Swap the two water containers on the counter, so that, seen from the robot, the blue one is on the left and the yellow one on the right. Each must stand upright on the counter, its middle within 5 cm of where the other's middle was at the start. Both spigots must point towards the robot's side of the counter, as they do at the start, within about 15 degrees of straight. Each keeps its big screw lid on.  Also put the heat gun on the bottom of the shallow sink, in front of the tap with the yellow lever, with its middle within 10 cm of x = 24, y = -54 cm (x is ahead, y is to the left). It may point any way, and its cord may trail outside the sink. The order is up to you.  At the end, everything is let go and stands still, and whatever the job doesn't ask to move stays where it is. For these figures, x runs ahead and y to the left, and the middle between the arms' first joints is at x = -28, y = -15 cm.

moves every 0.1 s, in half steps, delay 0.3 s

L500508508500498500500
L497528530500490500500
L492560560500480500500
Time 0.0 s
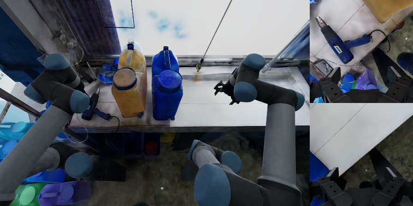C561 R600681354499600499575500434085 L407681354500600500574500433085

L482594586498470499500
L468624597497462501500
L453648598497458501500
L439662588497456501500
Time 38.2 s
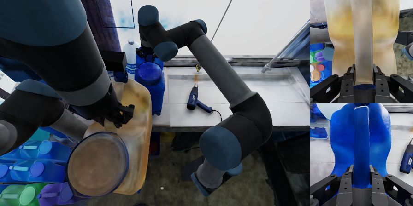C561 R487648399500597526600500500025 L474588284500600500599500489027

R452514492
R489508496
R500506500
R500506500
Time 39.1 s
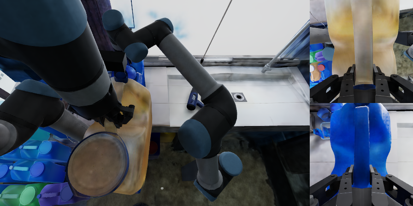C561 R465651397500597526600500499025 L474588284500600500599500489027

hold
R500512500500502500490
R498524499498502499490
R498530499
R499522497
R501516498
R501506498500500500538
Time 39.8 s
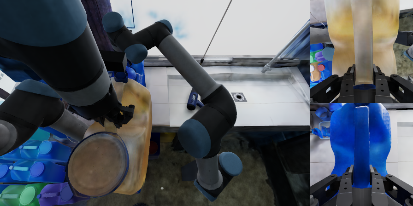C561 R465655397501597525600500498025 L474588284500600500599500489027

R501500498500500500538
R501498498500500500538
R501498498500500500530
R500476492500500500527
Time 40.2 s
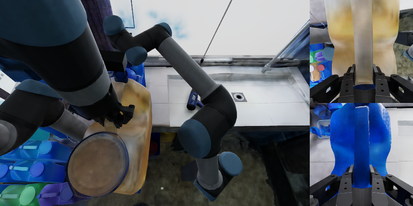C561 R465656397501597525600499498034 L474588284500600500599500489027

R500454487500500500514
R519422481502500501521
R536408478504500501512
R571412480506500500511
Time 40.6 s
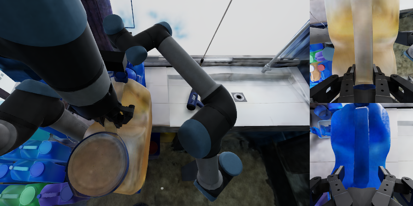C561 R465652396501597525600500498073 L474588284500600500599500489027

R593426485509500499500
R610436488511500499500
R610436488513500500500
R608436489513500500500
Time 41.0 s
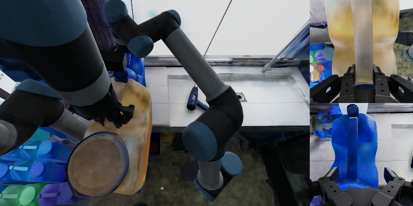C561 R478635392501596530600500498085 L474588284500600500599500489027

R608438489511500499500
R608438489511500499500
R608440489510500501500
R608440489511500499500
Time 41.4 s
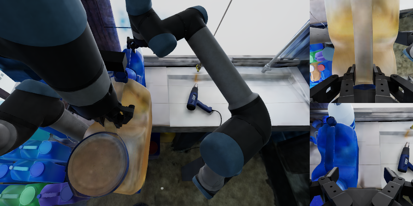C561 R498623390501593537600500498085 L474588284500600500599500489027

R608440489511500499500
R608438489511500499500
R608440489510500501500
R606440489510498501500
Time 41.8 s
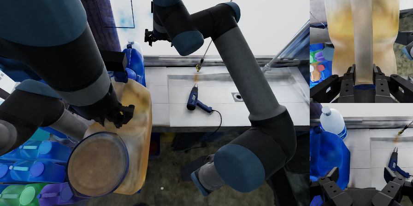C561 R518611388501590544600500498085 L474588284500600500599500489027

R606440489511498499500
R606440489511500499500
R608442489511500499500
R608442489510500501500
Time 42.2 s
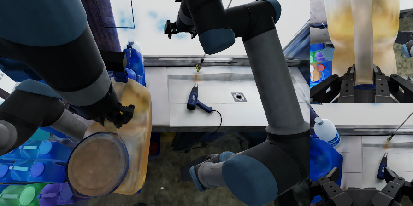C561 R535600387501587550600500499085 L474588284500600500599500489027

R606442489510498501500
R606440489510500501500
R606440489511500499500
R606438489511500499500
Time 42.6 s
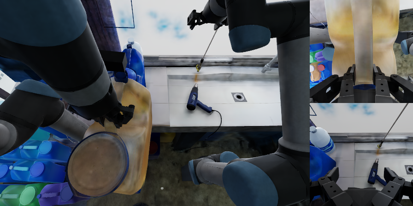C561 R557587384500582557600500499085 L474588284500600500599500489027

R606438489511500499500
R606438489510500501500
R606438489510500501500
R586448491510498501500
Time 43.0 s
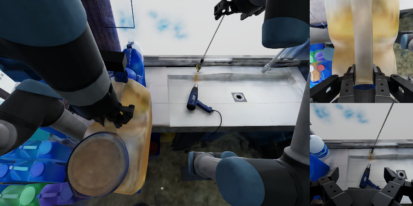C561 R577575382501578563600500499085 L474588284500600500599500489027

R567460494508498500500
R532482497
R513494498
hold
